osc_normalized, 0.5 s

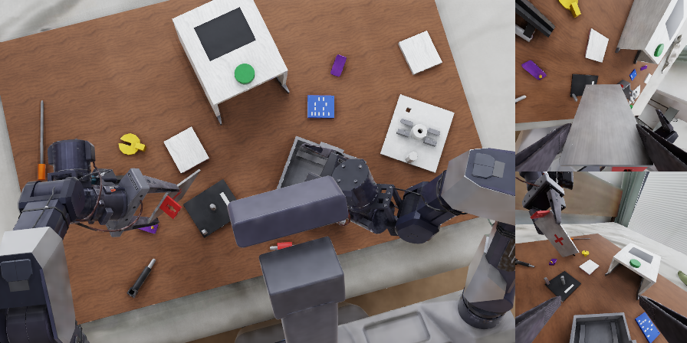R 278 -74 221, 60 50 -62, 74 -65 19, 95. L 293 168 223, -12 -70 -70, 46 -67 58, 78. Camera 136 39 1342, 15 -4 -99, -28 -96 0

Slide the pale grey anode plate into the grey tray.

[0.045, 0.345, -0.027, 0.051, -0.140, 0.237, -1.00, 0.049, -0.151, 0.077, -0.080, 0.234, 0.128, 0.21]
